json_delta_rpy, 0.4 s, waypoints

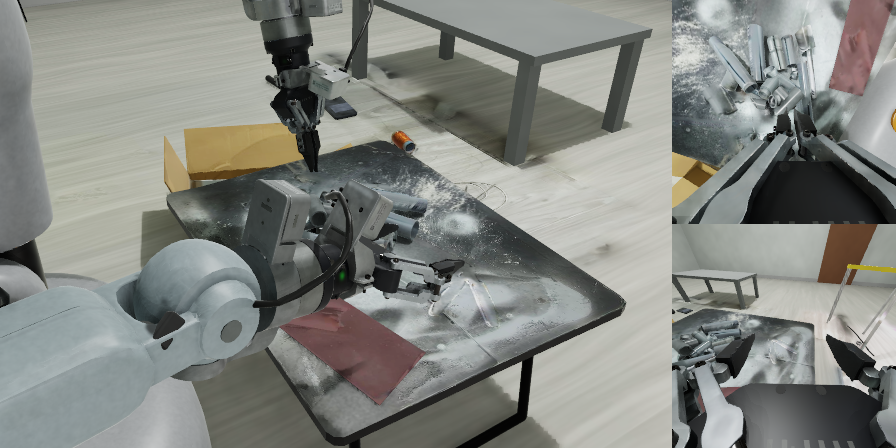R 422 -200 415, 95 17 -26, 18 -98 1, 92. L 450 107 367, 3 -27 -96, -92 -39 8, 7. Camera 28 -651 823, 44 72 -54, 85 -52 0

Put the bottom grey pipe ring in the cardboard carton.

{"left": {"position": {"x": 1.5, "y": 3.8, "z": -1.7}, "rotation": {"roll": -1.2, "pitch": 1.4, "yaw": 8.1}, "grip": 0.48}}
